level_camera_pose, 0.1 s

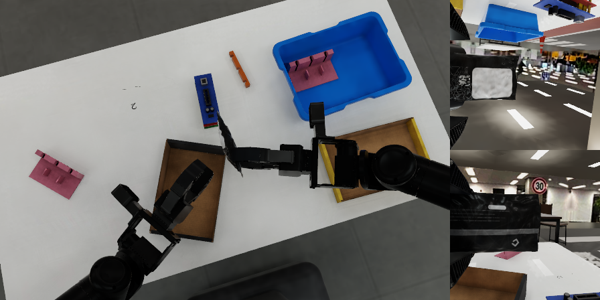R 18 819 183, -99 12 9, 13 99 5, 65. L -34 826 174, 62 -12 77, -13 -99 -5, 88. Camera 1024, 0 97 24, 100 0 0
R505705296401512509513599505065 L492707293562488577487401495088

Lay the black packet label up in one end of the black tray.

R505705296401512509513599505053 L493707296562488577487401495088
